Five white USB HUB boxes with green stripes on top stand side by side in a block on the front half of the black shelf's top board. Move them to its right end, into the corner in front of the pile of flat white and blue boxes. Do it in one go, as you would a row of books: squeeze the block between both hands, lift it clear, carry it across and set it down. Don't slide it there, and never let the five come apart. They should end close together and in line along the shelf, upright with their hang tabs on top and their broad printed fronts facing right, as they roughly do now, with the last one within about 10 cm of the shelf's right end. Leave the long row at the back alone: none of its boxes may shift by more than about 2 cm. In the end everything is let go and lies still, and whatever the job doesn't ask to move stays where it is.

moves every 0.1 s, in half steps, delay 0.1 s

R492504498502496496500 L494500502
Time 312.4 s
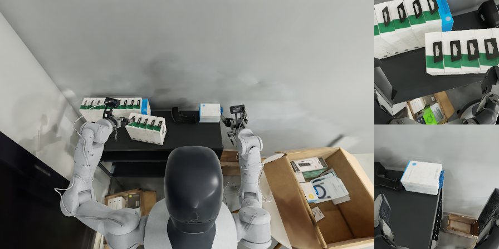C556 R556718418483528595599503517121e576764314 L409714413519559578597501475121e376721302

R486508497504494492500 L488500507
R470518494505486484492 L477500513502502498500
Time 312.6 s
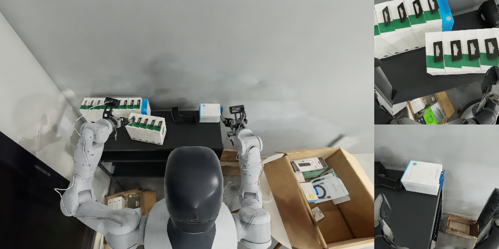C556 R556718418482527595598501518121e576764314 L409714413519560578597501475121e376721302

R456524493509480475492e533504476 L469498518504504496500e491484490
R435536490512474465487e540504470 L451502525504502494500e492482492
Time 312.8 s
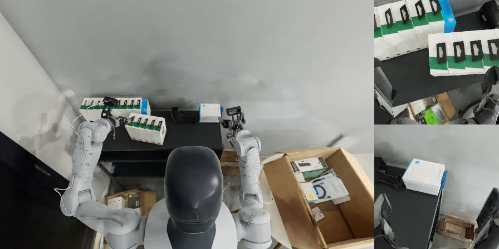C556 R552719418479526594597493524116e578764312 L407714415521558578596501473121e376720302

R421546486514468457491 L436504530502502496500
R401558484513462453485 L426510536502504494500
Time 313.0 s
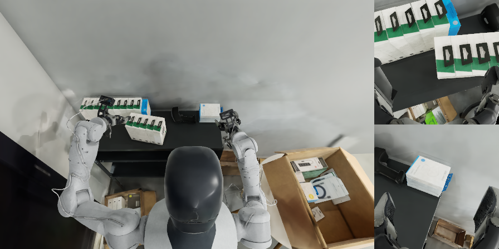C556 R545723417472524593592479533108e582765309 L401714417523557579596500472121e375719301

R391562482515460449489 L420512543504504492500
R381568483515460449485 L422536544503502490500
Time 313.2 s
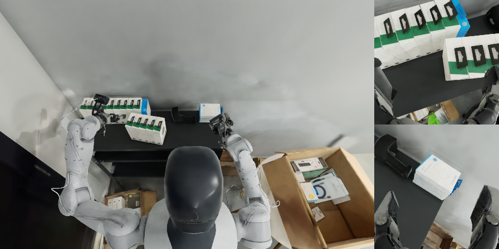C556 R534728415464524590581461543099e585765307 L394715421526556579595498470121e376718303

R377568485515460451490 L428554542504504492500
R375566487515464455487 L452582531502504494500
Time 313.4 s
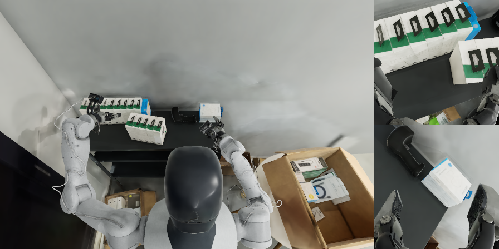C556 R522735414456526586566444551090e587764308 L386719425529553579595496468121e377719305

R377564489514466459491 L471594522502502492500
R371562489512468463489 L491608513500502494500
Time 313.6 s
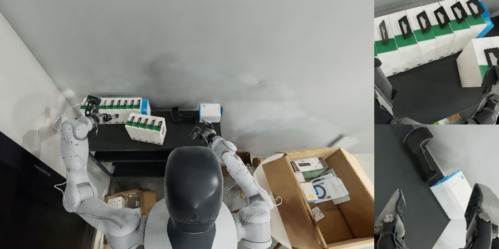C556 R510741412450529581549432554083e586762310 L382726429531551580594495467121e378721306

R371556493512472465493 L496612506500502496500
R378550497508476471492 L502604504500504496500
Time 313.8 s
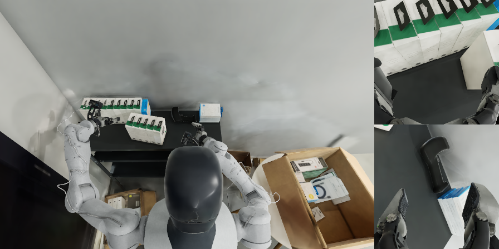C556 R497747412445532577533424555076e583761314 L381736430533550580594493466121e379724305

R388544502507480478495 L502596502
R408534505505488488500 L504576502500502498500
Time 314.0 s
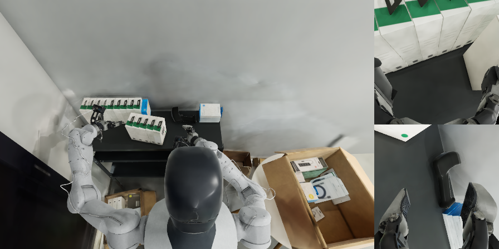C556 R485752412443535574521419555072e578760319 L381746430534549580593492465121e380727305

R424526506 L504562502
R450516507 L502544502
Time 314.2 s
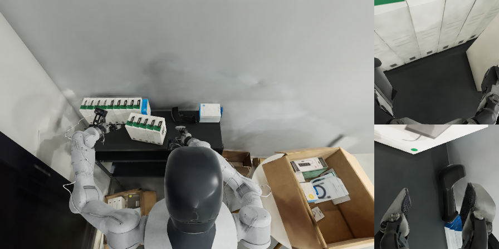C556 R475756413442536573517418554070e571759322 L381754431535549580593492464121e381729305

R466510504 L502530500
R484504503 L502514500
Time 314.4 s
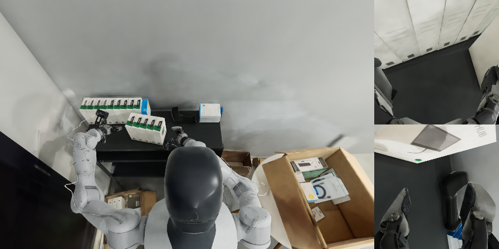C556 R472757413441536572516418555070e569759323 L382757431535549580593492464121e381730305

R492502500 L502508500
hold
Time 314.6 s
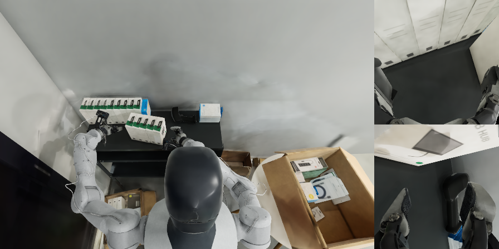C556 R471758413441537572516418555070e568759323 L382758431535549580593492464121e381730305

hold
hold
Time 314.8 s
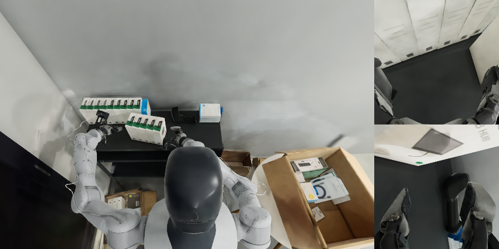C556 R471758413441536572516418555070e568759323 L382758431535549580593492464121e382730305

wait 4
R492502500 L506502502
R484504501 L512506503
R468512504 L525512511
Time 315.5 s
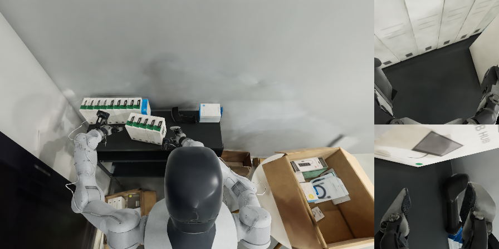C556 R470758413441536572516418555070e567758323 L382759431535549580593492464121e382731305

R458516506 L533516514
R456516506498502500500 L539514512
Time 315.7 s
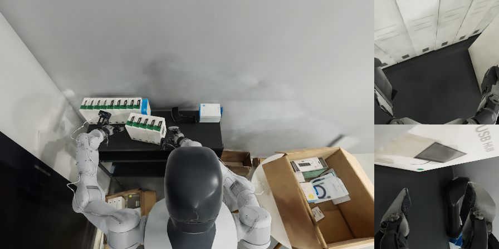C556 R465760414441536572517418554070e563758324 L386761433535549580593492464121e383732306

R458512506 L537510508
R468508506 L530504500
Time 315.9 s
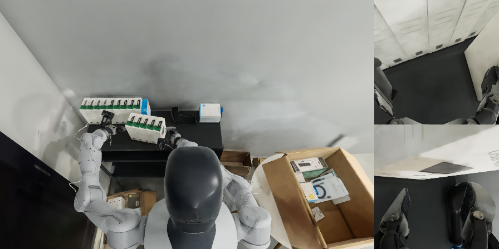C556 R462761415442536573517418555070e561758325 L388762433535549580593492464121e383733306

R478504505 L524500497
R486502503 L514498497
